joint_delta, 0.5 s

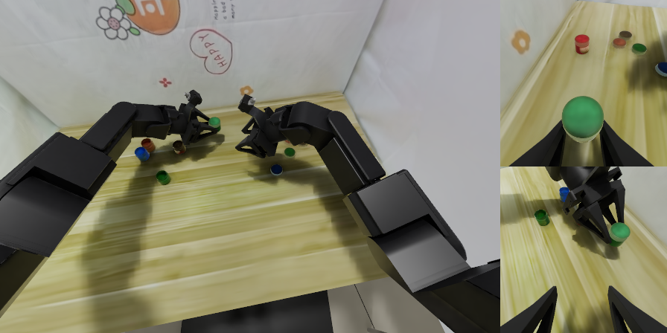R joints -27 7 26 -76 -26 50 52, 561 42 130, 21 74 -64, 96 -27 0, 53. L joints 39 -24 -35 48 17 -56 -6, 649 139 74, 34 -77 -54, -92 -40 -1, 34. Torso joints 41. Base. Camera 219 24 590, 49 0 -87, 0 -100 0

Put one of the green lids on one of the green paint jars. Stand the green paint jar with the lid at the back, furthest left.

R616529445420581398441501 L443537580558551687356489 B500500500
